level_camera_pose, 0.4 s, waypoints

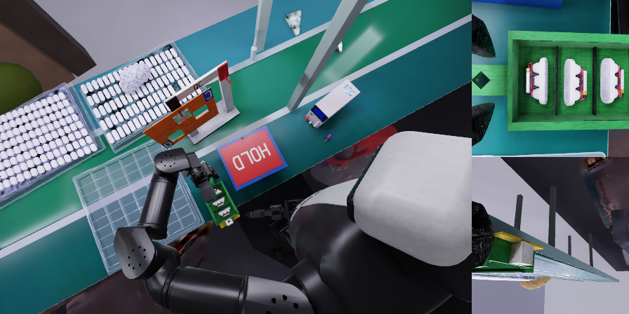R 50 911 -99, -95 29 -11, -29 -96 -4, 0. L -129 888 53, 9 98 -18, -88 0 -47, 54. Camera 927, 0 98 19, 100 0 0
R513728225405529489471404496000 L468722263509598482412500453054

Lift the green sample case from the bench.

L468726263509598482412500453054
